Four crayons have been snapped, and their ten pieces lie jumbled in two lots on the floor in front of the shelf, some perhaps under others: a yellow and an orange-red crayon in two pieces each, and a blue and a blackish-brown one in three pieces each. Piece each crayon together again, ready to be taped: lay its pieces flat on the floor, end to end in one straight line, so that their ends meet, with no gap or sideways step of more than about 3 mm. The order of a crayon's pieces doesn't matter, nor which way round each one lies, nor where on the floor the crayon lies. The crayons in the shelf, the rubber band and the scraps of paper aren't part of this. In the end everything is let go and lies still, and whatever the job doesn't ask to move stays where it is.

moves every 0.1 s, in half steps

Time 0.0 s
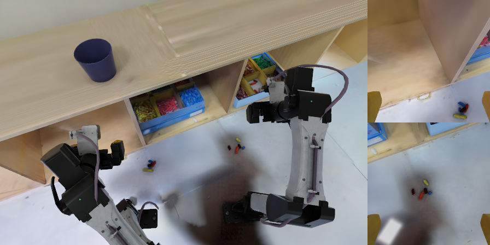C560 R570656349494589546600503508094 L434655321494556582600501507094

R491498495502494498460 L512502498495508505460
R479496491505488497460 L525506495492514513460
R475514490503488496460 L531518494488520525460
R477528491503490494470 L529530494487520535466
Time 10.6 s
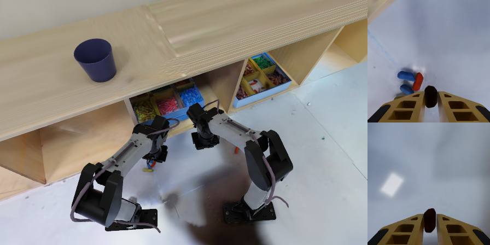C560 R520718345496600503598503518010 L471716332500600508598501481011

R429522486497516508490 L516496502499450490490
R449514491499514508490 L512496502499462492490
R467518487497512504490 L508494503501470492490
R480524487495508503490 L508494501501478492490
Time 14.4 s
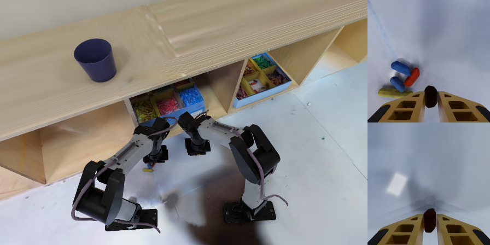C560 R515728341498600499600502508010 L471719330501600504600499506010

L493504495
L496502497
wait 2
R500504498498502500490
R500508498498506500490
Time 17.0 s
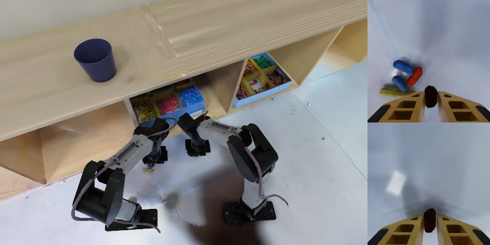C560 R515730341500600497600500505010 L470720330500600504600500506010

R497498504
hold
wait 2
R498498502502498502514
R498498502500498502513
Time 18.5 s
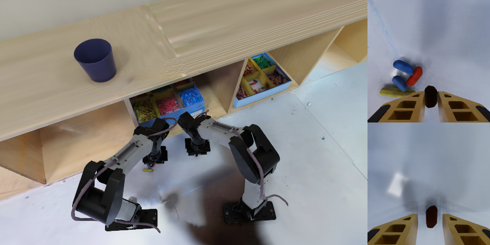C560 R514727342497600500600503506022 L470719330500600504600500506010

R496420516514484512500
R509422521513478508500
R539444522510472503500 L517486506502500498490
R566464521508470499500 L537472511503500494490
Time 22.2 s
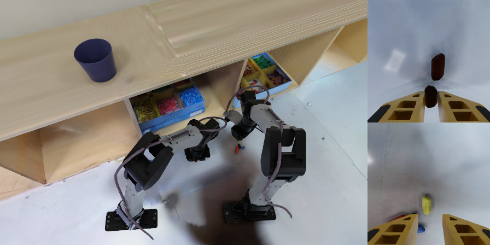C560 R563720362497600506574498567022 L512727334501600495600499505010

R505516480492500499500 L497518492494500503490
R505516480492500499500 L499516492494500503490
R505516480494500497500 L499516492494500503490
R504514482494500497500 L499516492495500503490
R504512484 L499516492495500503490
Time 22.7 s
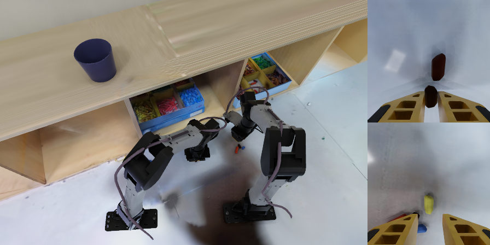C560 R563721361497600505575499567022 L512727334501600495600499505010

R504508488 L499516492494500503490
R504508488 L499516492494500503490
R504508488 L499516492495500503490
R504508488 L499516492495500503490
R504508488 L499516492495500503490
R504508488 L499516494495500503490
R501504492 L499516494495500503490
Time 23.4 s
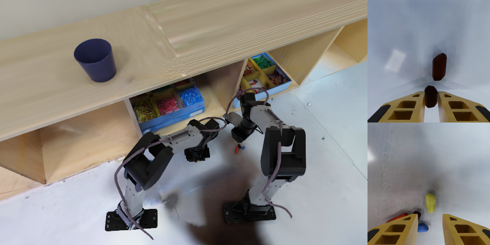C560 R563722359498600503575499567022 L512727334501600495600499505010

L499516494495500503490
L501516494495500503490
L501516494495500503490
L501512494
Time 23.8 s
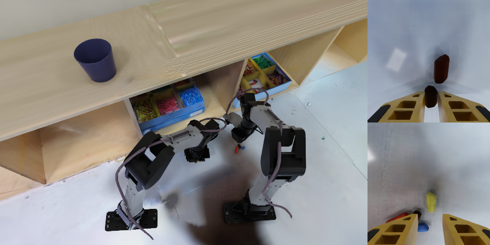C560 R564722359498600503575499567022 L512728334500600494600500505010

L501506496
L501506496
R502512500498502500500 L504504501500502500490
R504522503496502499500 L506504503500504498490
R504524503494502497500 L507502505503506496490
R504526501492502497500 L507502505503506496490
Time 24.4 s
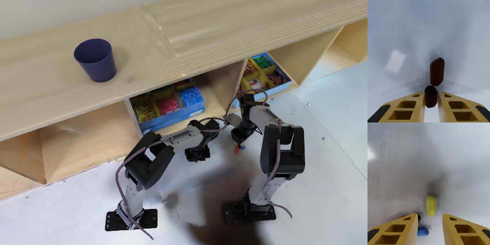C560 R564724359498600501575500567022 L513728335502600496600499504010

R504524503494504499500 L506502503
R501522504 L506500503502502498490
R501518506 L506500503
R502516502496504499500 L506500503
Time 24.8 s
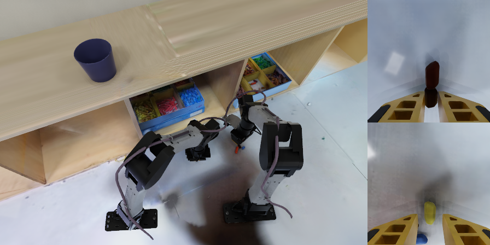C560 R564727359499600500575501567022 L514728335503600497600498503010

R502518500494504499500 L504500503502502498490
R502518500 L503500505
R502512502
R501506504
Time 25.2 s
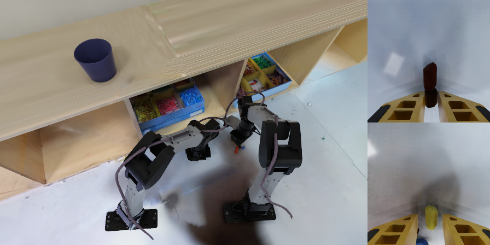C560 R564729359499600497575502566022 L514728336503600498600497503010

R499506504
R499506504
R499506504
R499506504
R499506504
R500504502
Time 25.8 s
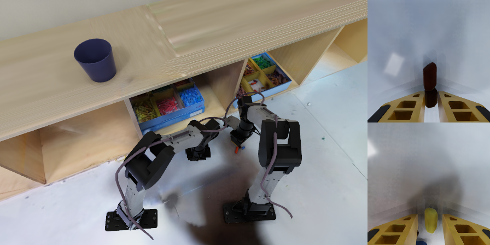C560 R564730359499600497575503566022 L514728336503600498600497502010

R500500502
hold
hold
hold
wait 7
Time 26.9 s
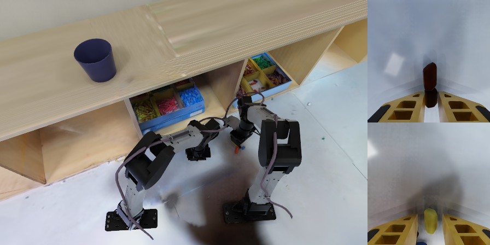C560 R564730359499600497576503565022 L514728336503600498600497502010

hold
hold
R500498502500500500478 L500500500500500500514
R500498502500500500478 L500500500500500500513
R500498502500500500490 L500500500500500500510
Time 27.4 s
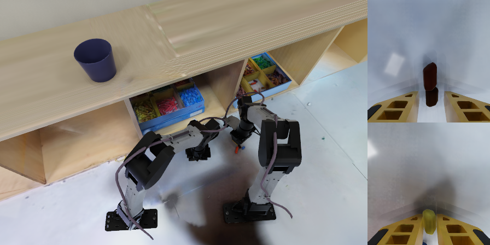C560 R564730359499600497576503565010 L514728336503600498600497502022

R500498502500500500490
R500498502500500500490
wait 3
R497464510510494501490 L508462499505496493500
R492428515520488503490 L514426500510492487500
R474408513522494505490 L504412501512500488500
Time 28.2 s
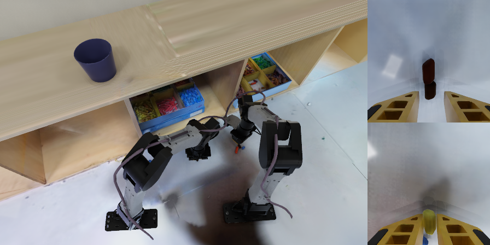C560 R564726359499600499575501566010 L514724336506600500600494503022

R460398511523502507490 L492416503512508490500
R445432486513510508490 L477442505509514493500
R439466457505518509490 L465464503509518495500
R436488436499522510490 L451476503508520499500
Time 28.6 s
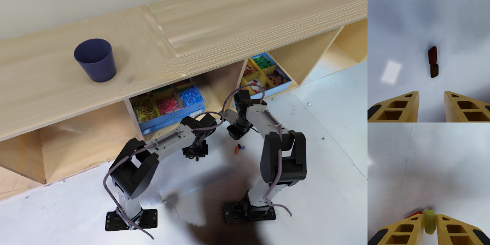C560 R557716358498600507577497563010 L510716336509600504600491497022

R454500439495520509490 L462482501506516501500
R452500437493522509490 L461484503508518499500
R445500434495524509490 L453486502508520499500
R439498431497524510490 L447486503508520499500
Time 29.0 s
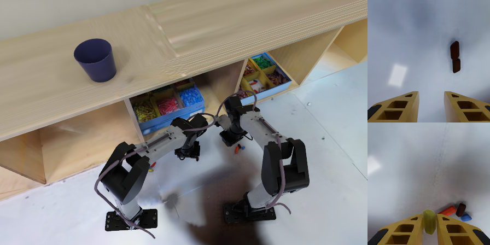C560 R549715350497600505583500556010 L503715335509599505599492489022

R437498429497528510490 L447486505510524499500
R438500427495530509490 L447488503510526501500
R441502429493530509490 L447490501510524501500
R441504429493532509490 L447492503510524501500
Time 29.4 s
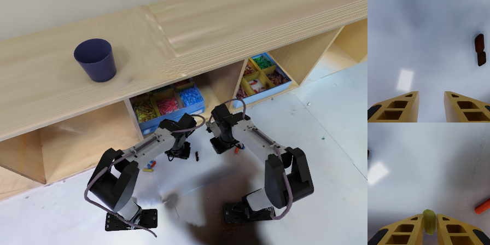C560 R538715341494600506588502547010 L494715335509599508597493479022

R439508429493532509490 L445492502510526501500
R441510431493530509490 L447494503510526503500
R445512430493532509490 L449496501510526501500
R445514430493534509490 L449498501508526501500
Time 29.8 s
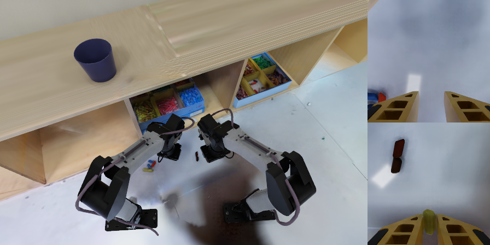C560 R528716331493600503593505537010 L484715335508599511595496469022

R445516432493532509490 L452498499508526501500
R447526434491534507490 L454500500508528501500
R452534437489532505490 L458502500508528501500
R460538440488530500490 L462502501506524499500
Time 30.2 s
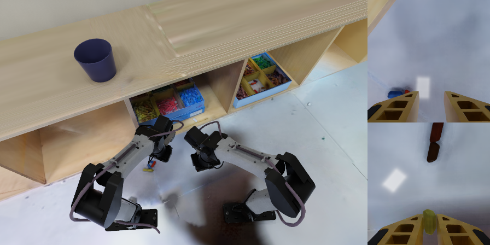C560 R519718323490599503596508527010 L477716335508599514592498460022

R475536450488526498490 L474500500506520499500
R484538459490524499490 L482500499504518499500
R488538468492520499490 L488502500504518499500
R492538471492516499490 L490504501504514499500
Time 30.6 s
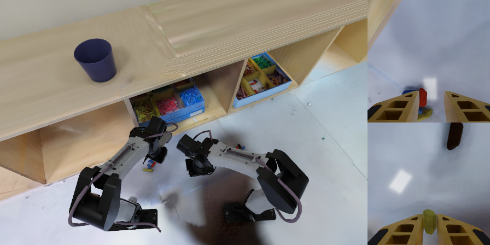C560 R513723318490600502598509515010 L471718335507599515588501452022

R500532474494512499490 L494502501505512497500
R509526479494508497490 L496502499500506498500
R516522486495506495490 L496506497
R520522489495504493490 L497508495496502499500
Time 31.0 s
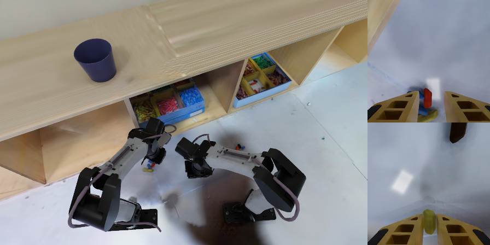C560 R513725316491600501599509511010 L470719335507599516586502449022

R521522491497504494490 L495512493494502501500
R521522491497504494490 L495514493494500501500
R521520493497504494490 L495518491492500503500
R521518493499502494490 L495516493492500501500
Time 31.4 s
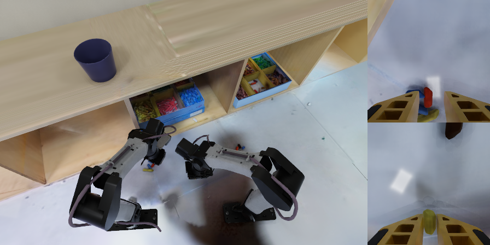C560 R514727316493600500599507510010 L470720334506599514586502449022

R519516495 L496510497
R517514494 L498508498
R517512496 L501506496
R517512496 L501506496
R517512496 L500506498
R517512496 L501506496
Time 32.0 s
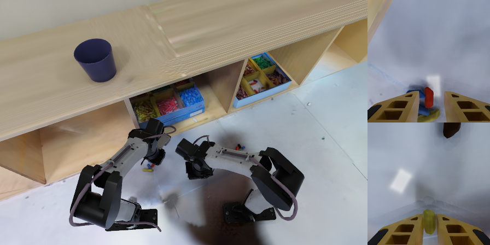C560 R514727316493600500599507510010 L469720334506599513586502448022

R517512496 L501506496
R513508496 L500506498
R506504499 L500506498
L500506498
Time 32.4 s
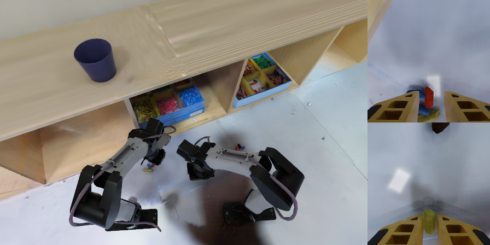C560 R516728315495600499599505509010 L469720334506599513586502448022

L500506498
L500506498
L500504498
hold
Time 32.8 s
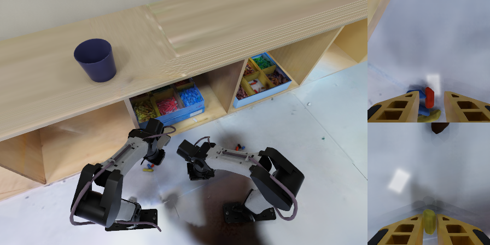C560 R516728315495600499599505509010 L469721334505599512586502449022

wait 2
R500502500498502500490 L500512500498500502500
R500506500498506498490 L500526502494502503500
R500510500 L500534502491502505500
R498512500 L498534500491504505500
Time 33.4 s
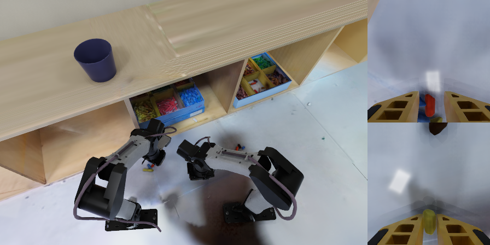C560 R516729315495600500600505507010 L469725334504600508585501448022

R500510500 L500524502494504503500
R502508498 L500518500
R502506498 L500512502
R502504498 L500506502
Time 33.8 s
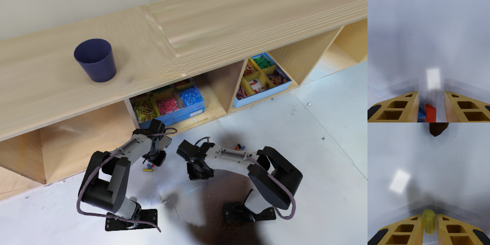C560 R516729315495600500600505507010 L469728335503600506585501447022

R502504498 L500506498498500502500
R502504498 L498506498
R502504498 L498504498
R502504498 L497502495498500502500
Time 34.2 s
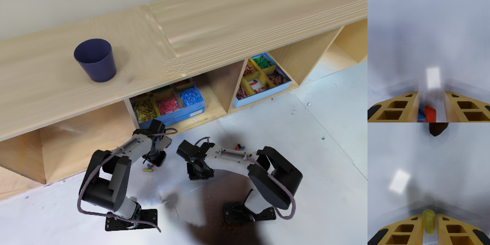C560 R516730315495600499600505507010 L469729334503600505585500447022

R502504498 L495500491495500503500
L491500489495500505500
L490500484493500507500
L488500484493500507500
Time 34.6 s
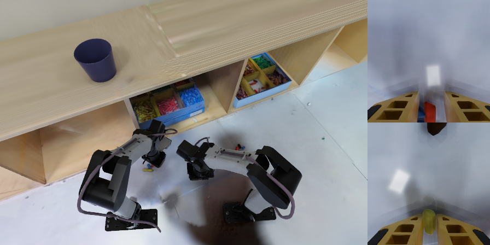C560 R516730315496600499600504506010 L468729333501600503585500447022

L490500486495500507500
L491500491495500505500
L491500491495500505500
L493500493
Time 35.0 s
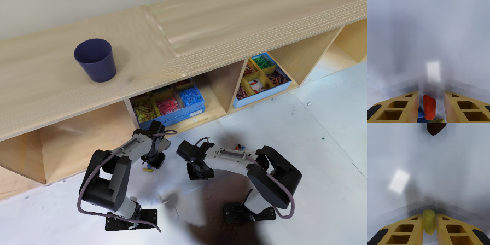C560 R516730315496600499600504506010 L467729331500600500585500447022

L494498497
L496498497
L496498499
L496498499
hold
L496500499
L496498499
L496498499
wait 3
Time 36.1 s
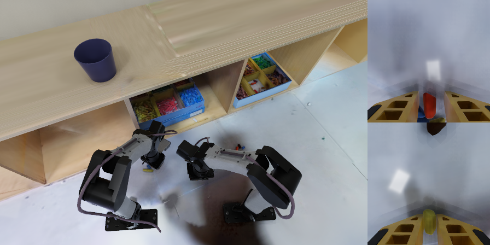C560 R516730315496600499600504506010 L467729331499600499585500447022

hold
hold
hold
hold
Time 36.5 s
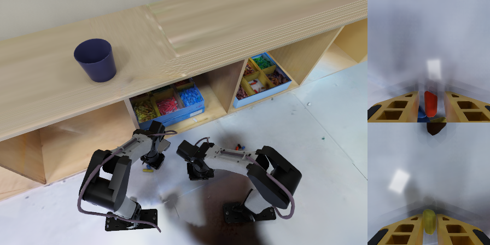C560 R516730315496600499600504506010 L466729330498600499585501447022

L501498504
L501498504
L501498504
L502498502
L502498502
L502498502
hold
L502498502
hold
R500500500500500500514 L502498502502500500478
R500500500500500500513 L502498502502500500478
R500500500500498500510 L502498502502500500490
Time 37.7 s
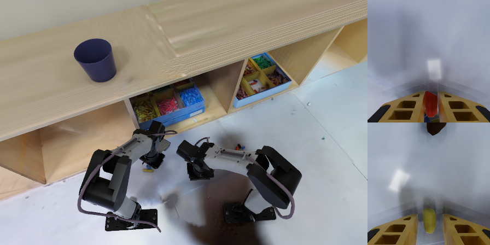C560 R516730315496600499600504506022 L466729331498600499585501447011

L502498500500500500490
L502498500500500500490
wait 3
R492468501505494509500 L505468505511496495490
R486436500510488518500 L511438510519492491490
R488414514513494520500 L526416516522486489490
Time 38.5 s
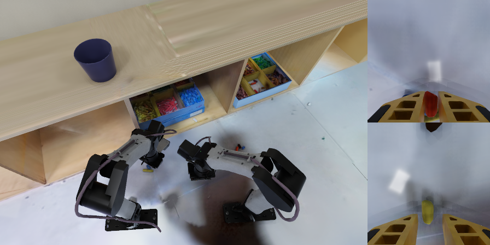C560 R517726315494600500599506508022 L466724331499600502585502448011

R490406531515500520500 L540410520520482489490
R512432544510508514500 L554440504512478490490
R536454547507510509500 L560462488505474491490
R552472544506510503500 L562476476501472490490
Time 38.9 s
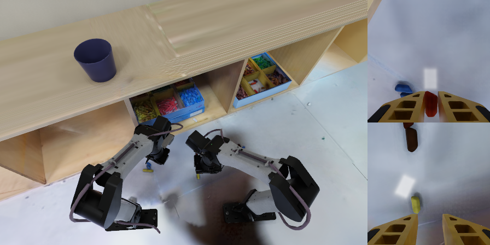C560 R523719320491600504600508501022 L474715331501600507589502454011

R552472548507508505500 L562484474499468492490
R553472554507508505500 L564492473497466494490
R549472551507506505500 L558496474497466495490
R547476553508504503500 L558502476497464495490
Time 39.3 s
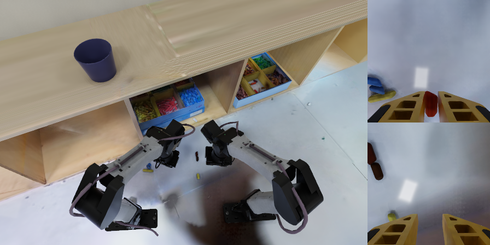C560 R534718328493600505599508491022 L484714327503600506594500465010

R546478561509504505500 L560504476497464494490
R544478563509504505500 L560502476497466494490
R548480563508504503500 L562506476497466494490
R550482564508506503500 L566510473495466493490
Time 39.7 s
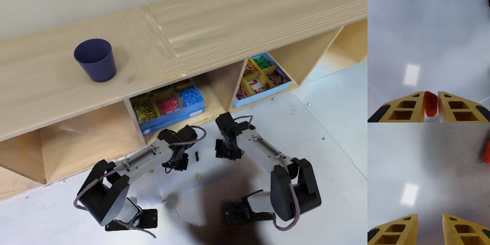C560 R544717335494600506598507483022 L493715322503600505598498478010

R548484563510506503500 L564514473493466493490
R548486563510506503500 L564520473495466491490
R549488567512506504500 L566524475495464491490
R547488565512506504500 L560526474493468493490
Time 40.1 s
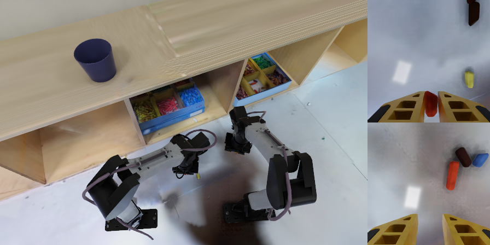C560 R555719342495600506596506474022 L502718319504600504600496492010

R535488555512502504500 L540534473492470497490
R522488545512500502500 L524538475492476499490
R515488540512500502500 L514540476492480501490
R507486535510500501500 L503534476492486503490
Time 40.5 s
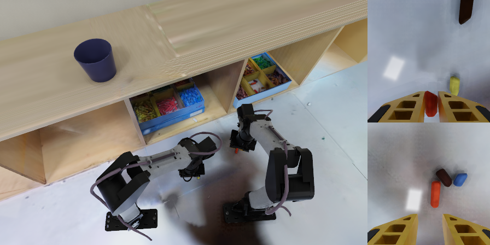C560 R560720345496600507596506471022 L507722317504600503600496502010

R502490527506500501500 L493530479493490505490
R501492520 L488524484494494503490
R502494516506500501500 L486524486495496505490
R502496512504502501500 L484524488495498505490
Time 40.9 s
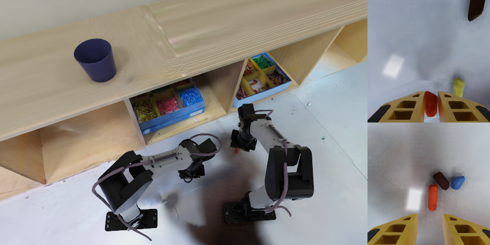C560 R561721345496600507595506470022 L506724316503600502600497505010

R501502506 L483522490495498505490
R502506502500502500500 L481522491497498506490
R502508498 L481522493497498506490
R502506500 L483520494497498506490
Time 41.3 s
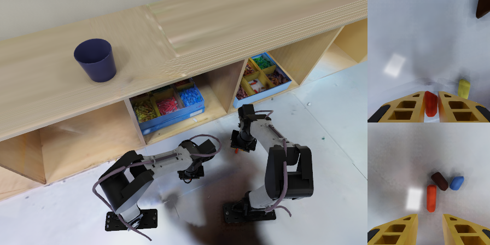C560 R561722345496600506595505470022 L506725316502600501600498505010

L487516494
R499500506 L487514494
R499498506 L487514494
R499498506 L487514494
R499498506 L487514494
R499498506 L487514494
R499498506 L487514494
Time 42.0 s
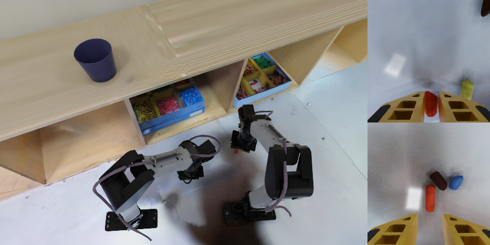C560 R561722345496600506595505470022 L505726315501600501600499505010

R499498504 L490512497
L494506499
L496504501
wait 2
R499512504496502499500 L498506500500502502490
